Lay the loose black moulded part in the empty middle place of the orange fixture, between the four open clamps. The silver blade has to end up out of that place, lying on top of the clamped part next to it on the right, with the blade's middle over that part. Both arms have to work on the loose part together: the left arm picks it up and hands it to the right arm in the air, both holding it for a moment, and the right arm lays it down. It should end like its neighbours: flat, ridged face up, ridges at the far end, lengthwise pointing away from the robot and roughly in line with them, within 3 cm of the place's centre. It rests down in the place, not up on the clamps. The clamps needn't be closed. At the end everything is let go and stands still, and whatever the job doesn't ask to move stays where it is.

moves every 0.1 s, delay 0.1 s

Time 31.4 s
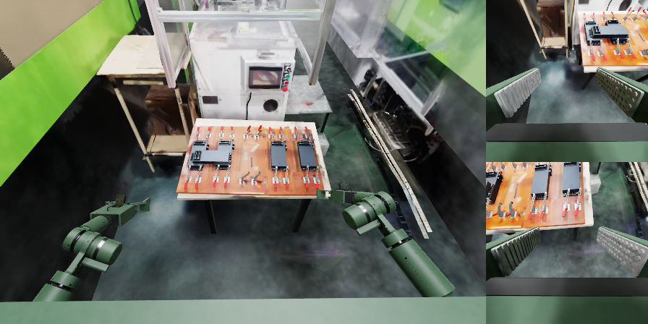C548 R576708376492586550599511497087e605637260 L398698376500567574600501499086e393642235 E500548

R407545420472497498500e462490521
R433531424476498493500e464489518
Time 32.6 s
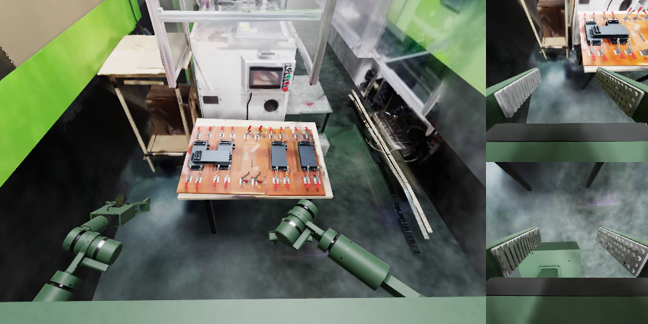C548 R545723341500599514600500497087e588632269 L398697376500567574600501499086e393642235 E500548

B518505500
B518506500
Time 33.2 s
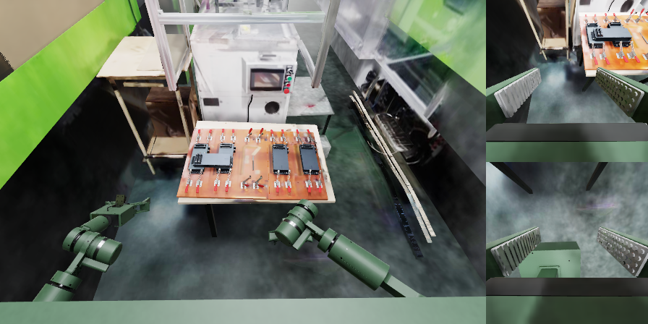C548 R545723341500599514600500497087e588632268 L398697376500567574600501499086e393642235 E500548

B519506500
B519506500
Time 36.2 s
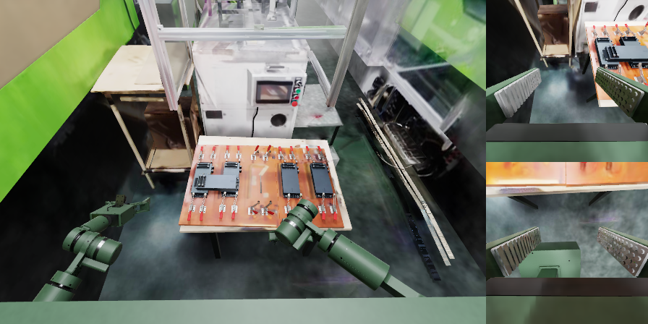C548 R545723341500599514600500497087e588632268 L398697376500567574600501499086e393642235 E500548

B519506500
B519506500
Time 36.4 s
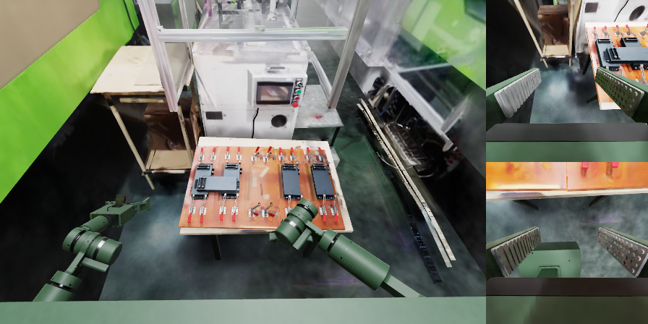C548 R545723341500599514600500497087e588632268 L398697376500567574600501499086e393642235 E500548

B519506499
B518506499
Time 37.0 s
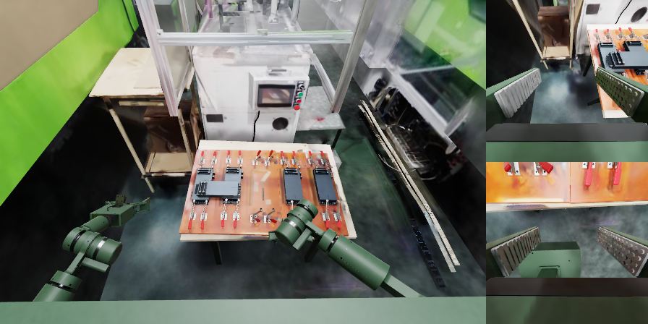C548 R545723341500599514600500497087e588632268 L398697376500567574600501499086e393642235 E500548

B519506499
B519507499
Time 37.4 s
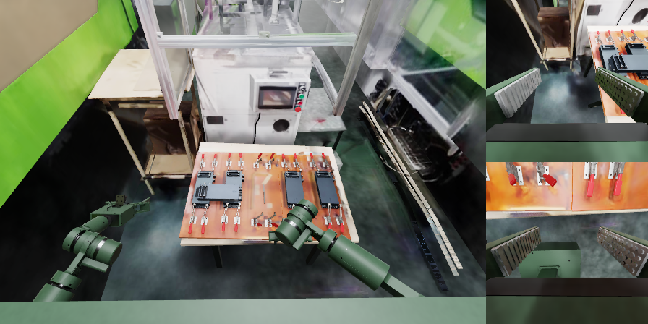C548 R545723341500599514600500497087e588632268 L398697376500567574600501499086e393642235 E500548

B519506500
B518506500
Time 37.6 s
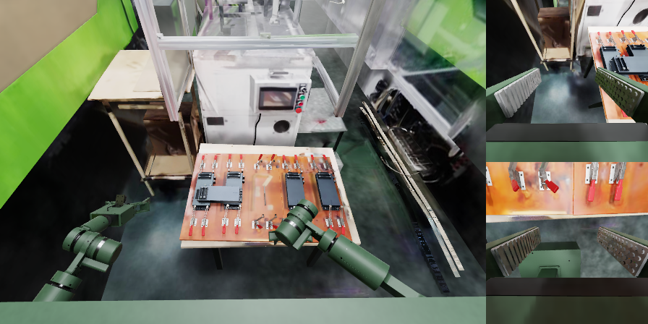C548 R545723341500599514600500497087e588632268 L398697376500567574600501499086e393642235 E500548

B518506499
B518506499
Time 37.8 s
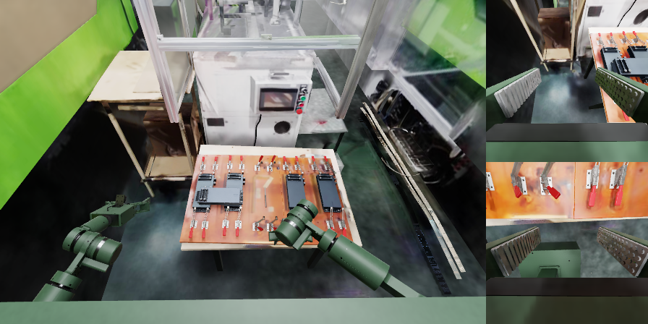C548 R545723341500599514600500497087e588632268 L398697376500567574600501499086e393642235 E500548

B518506500
B519506500
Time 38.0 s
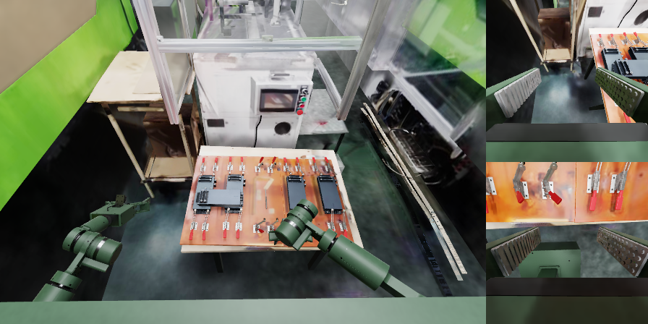C548 R545723341500599514600500497087e588632268 L398697376500567574600501499086e393642235 E500548

B519506499
B519506499
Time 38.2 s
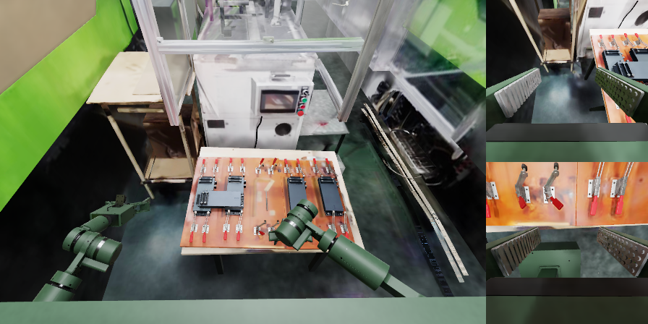C548 R545723341500599514600500497087e588632268 L398697376500567574600501499086e393642235 E500548

B519506499
B518506499
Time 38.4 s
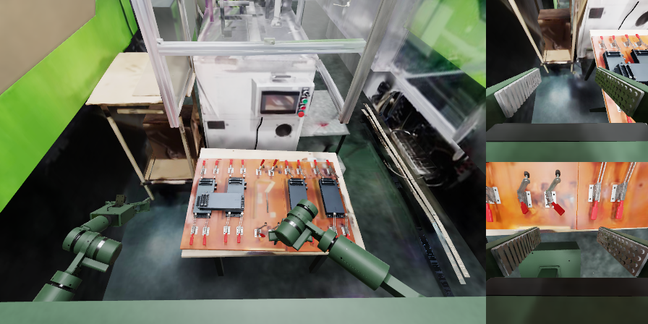C548 R545723341500599514600500497087e588632268 L398697376500567574600501499086e393642235 E500548

B518506500
B518506500
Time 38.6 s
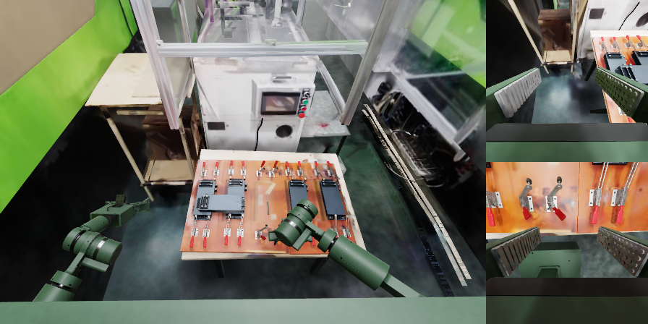C548 R545723341500599514600500497087e588632268 L398697376500567574600501499086e393642235 E500548

B519506499
B519506499
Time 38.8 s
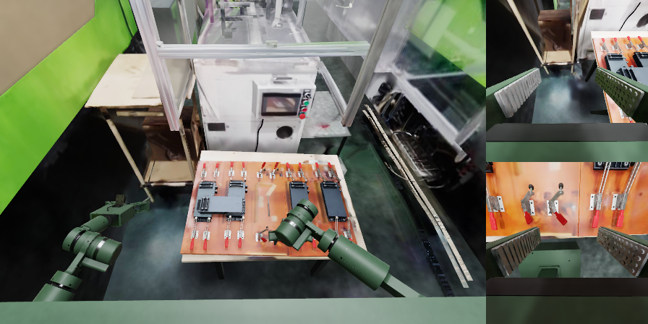C548 R545723341500599514600500497087e588632268 L398697376500567574600501499086e393642235 E500548

B519506499
B519507499
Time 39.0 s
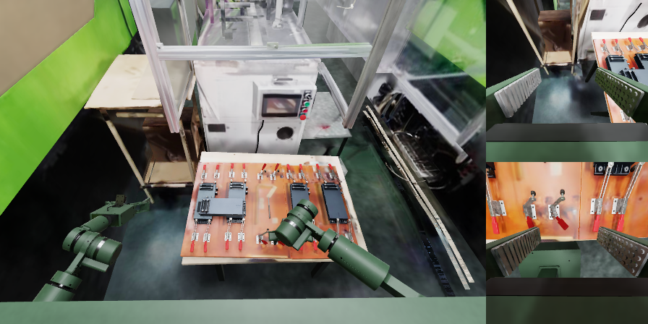C548 R545723341500599514600500497087e588632268 L398697376500567574600501499086e393642235 E500548

B518507500
B518507500
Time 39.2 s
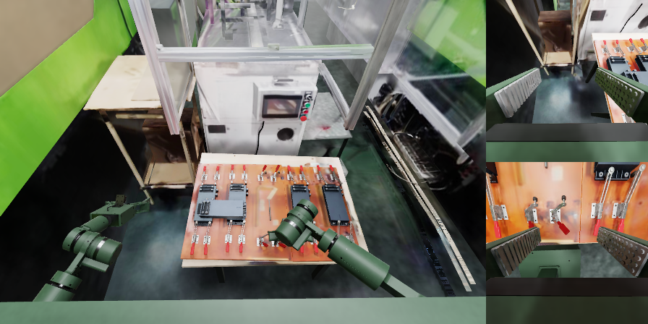C548 R545723341500599514600500497087e588632268 L398697376500567574600501499086e393642235 E500548

B518506499
B519506499
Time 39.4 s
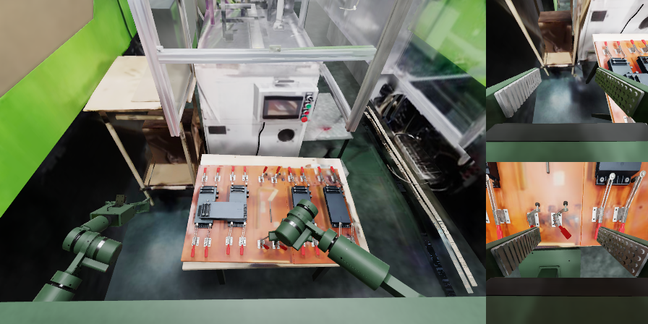C548 R545723341500599514600500497087e588632268 L398697376500567574600501499086e393642235 E500548

B519506500
B519506500
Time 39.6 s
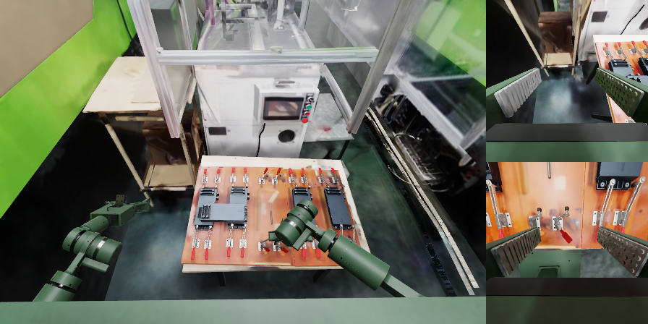C548 R545723341500599514600500497087e588632268 L398697376500567574600501499086e393642235 E500548

B519506499
B518506499
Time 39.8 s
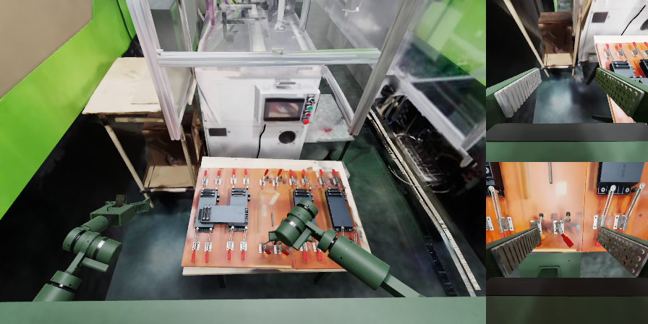C548 R545723341500599514600500497087e588632268 L398697376500567574600501499086e393642235 E500548

B518506499
B518506499
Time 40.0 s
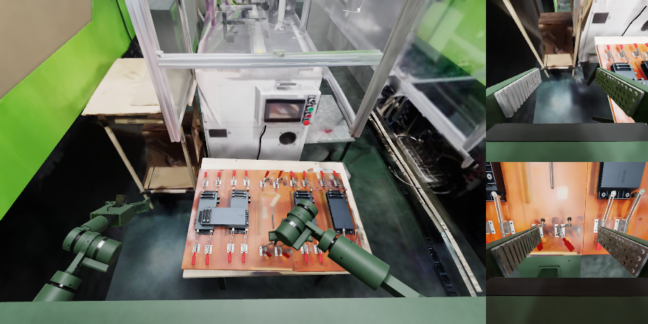C548 R545723341500599514600500497087e588632268 L398697376500567574600501499086e393642235 E500548

B519506499
B519506500
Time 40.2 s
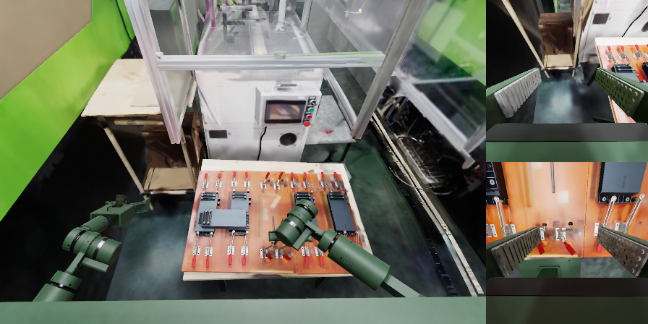C548 R545723341500599514600500497087e588632269 L398697376500567574600501499086e393642235 E500548

B519506500
B519506499
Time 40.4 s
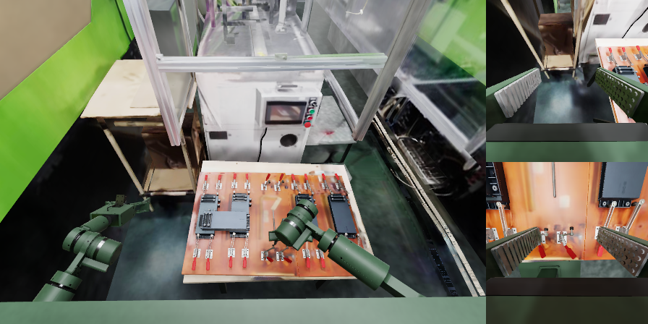C548 R545723341500599514600500497087e588632268 L398697376500567574600501499086e393642235 E500548

B518506499
B518506500
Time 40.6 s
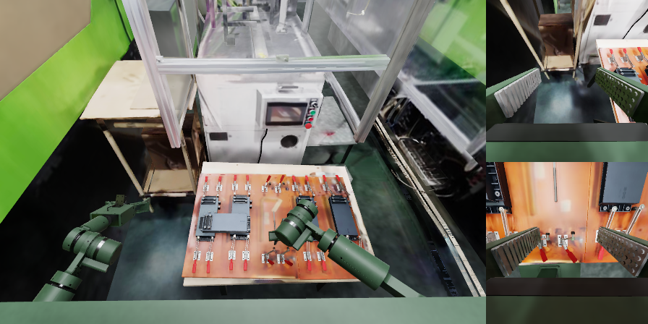C548 R545723341500599514600500497087e588632268 L398697376500567574600501499086e393642235 E500548

B518507499
B519507499
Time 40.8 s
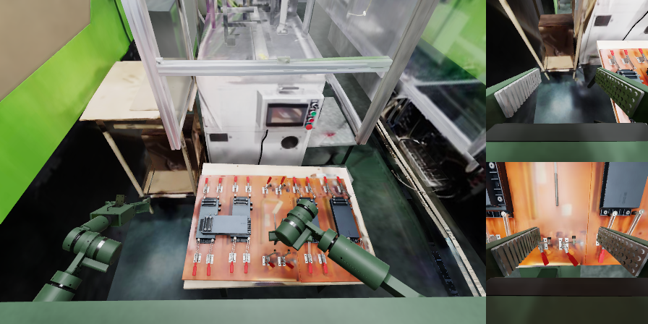C548 R545723341500599514600500497087e588632268 L398697376500567574600501499086e393642235 E500548

B519507499
B519506499
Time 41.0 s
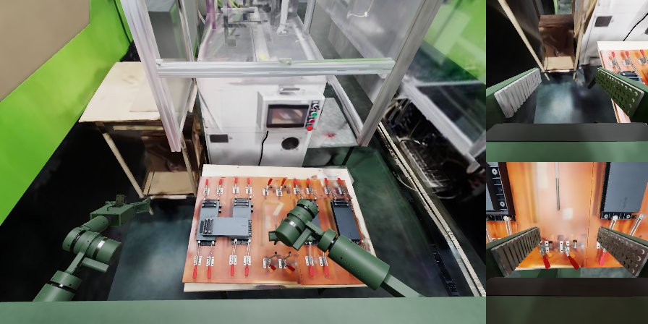C548 R545723341500599514600500497087e588632268 L398697376500567574600501499086e393642235 E500548

B519506500
B518506500
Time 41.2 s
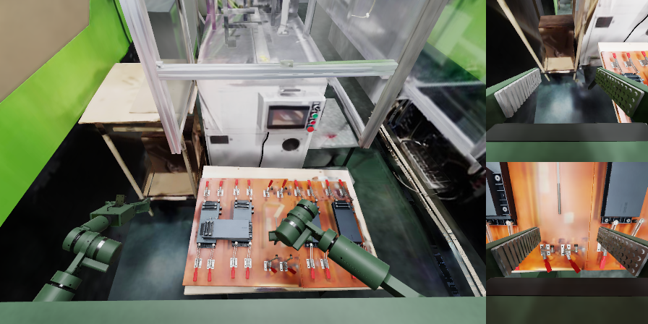C548 R545723341500599514600500497087e588632268 L398697376500567574600501499086e393642235 E500548

B518506499
B518506499
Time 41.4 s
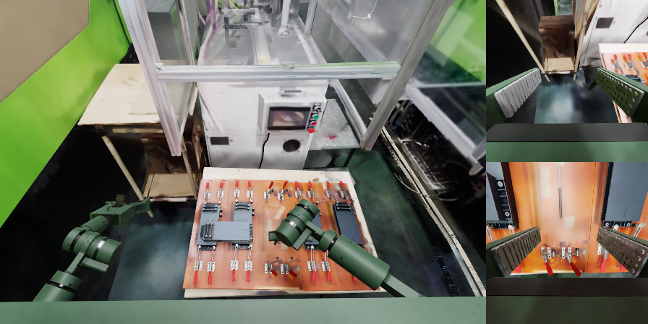C548 R545723341500599514600500497087e588632268 L398697376500567574600501499086e393642235 E500548

B519506499
B519506500
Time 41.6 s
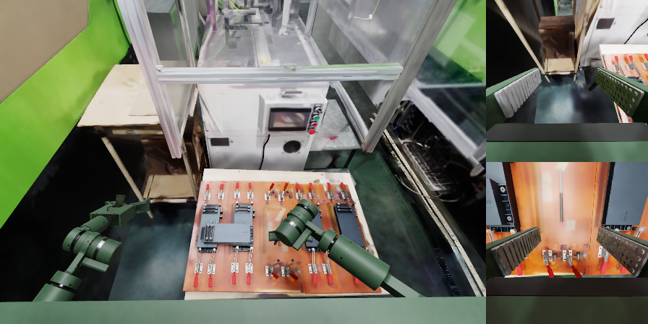C548 R545723341500599514600500497087e588632268 L398697376500567574600501499086e393642235 E500548

B519506500
B519506499
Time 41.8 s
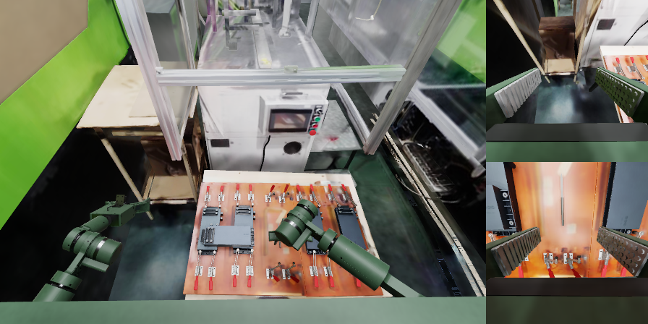C548 R545723341500599514600500497087e588632268 L398697376500567574600501499086e393642235 E500548

B518506499
B518506499
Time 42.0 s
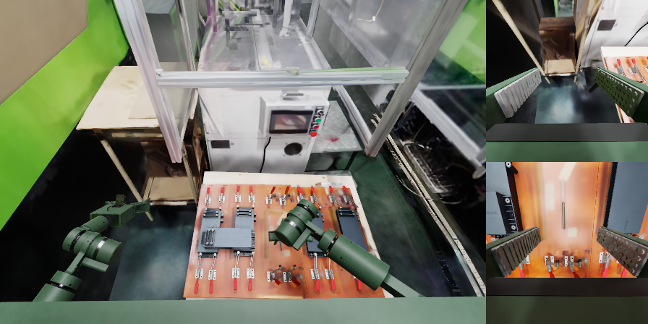C548 R545723341500599514600500497087e588632268 L398697376500567574600501499086e393642235 E500548

B518506499
B518506499
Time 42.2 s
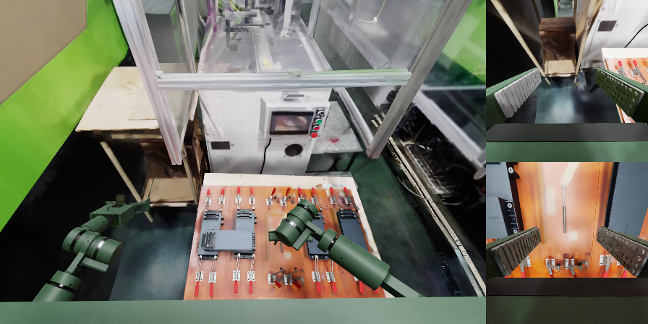C548 R545723341500599514600500497087e588632268 L398697376500567574600501499086e393642235 E500548

B519506500
B519507500
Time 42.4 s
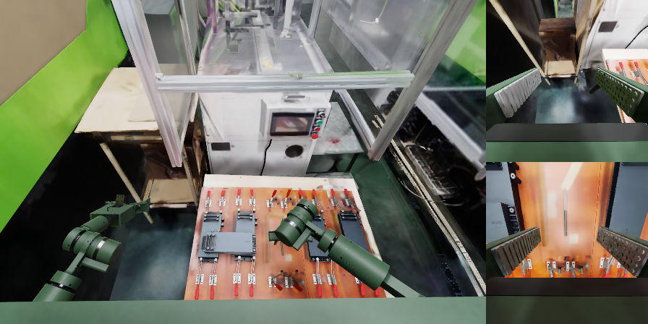C548 R545723341500599514600500497087e588632268 L398697376500567574600501499086e393642235 E500548

B519507499
B519507499
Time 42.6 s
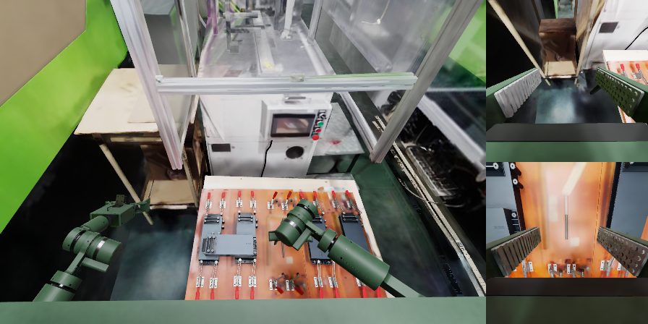C548 R545723341500599514600500497087e588632268 L398697376500567574600501499086e393642235 E500548

B514505500
B509503500
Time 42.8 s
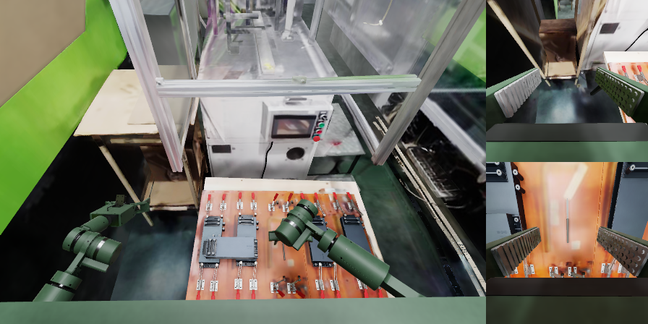C548 R545723341500599514600500497087e588632268 L398697376500567574600501499086e394642235 E500548

hold
hold
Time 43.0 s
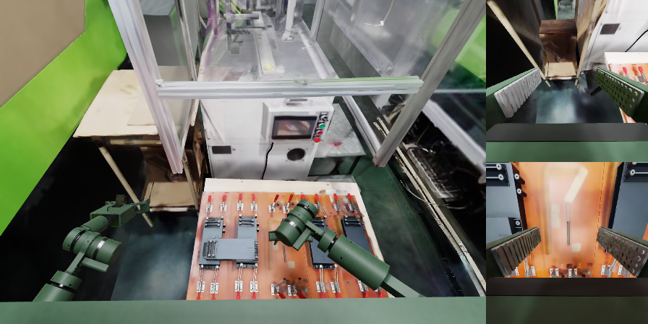C548 R545723341500599514600500497087e588632268 L398697376500567574600501499086e393642235 E500548

hold
hold
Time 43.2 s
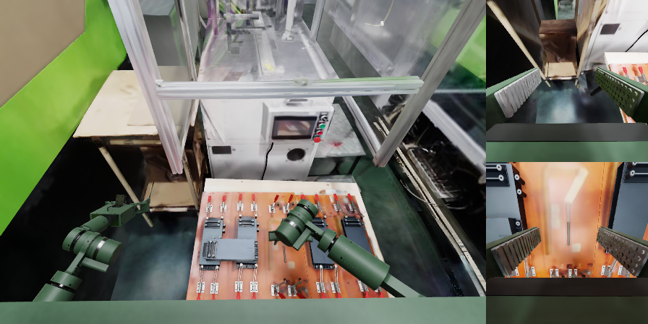C548 R545723341500599514600500497087e588632269 L398697376500567574600501499086e393642235 E500548

R498504499e502500501
R495516498501498500500e505499505
R496529496e509497508
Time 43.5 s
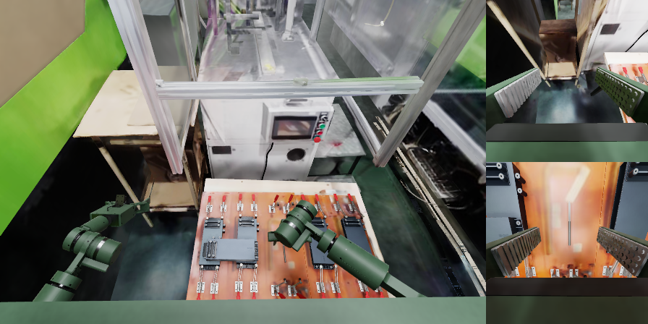C548 R544725341500599514600501498087e589632269 L398697376500567574600501499086e393642235 E500548

R502536494e510496511
R509534496e509496511
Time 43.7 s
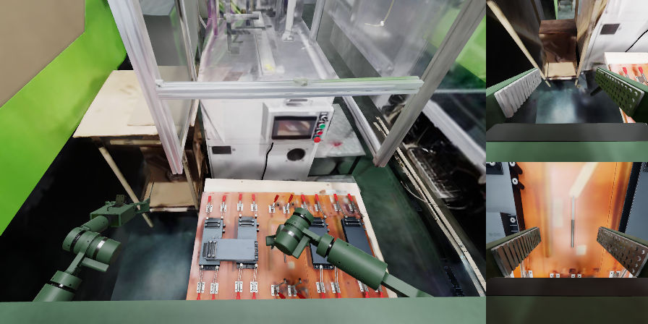C548 R542732340499599515600501499087e591632271 L398697376500567574600501499086e393642235 E500548

R511523497e506497507
R506509499e502499503
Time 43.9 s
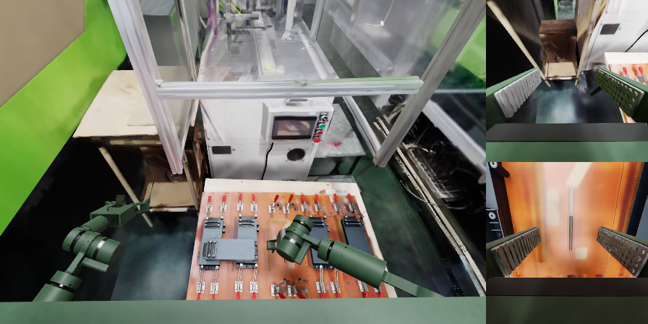C548 R545740339500599515600500499087e593631273 L398697376500567574600501499086e393642235 E500548

hold
hold
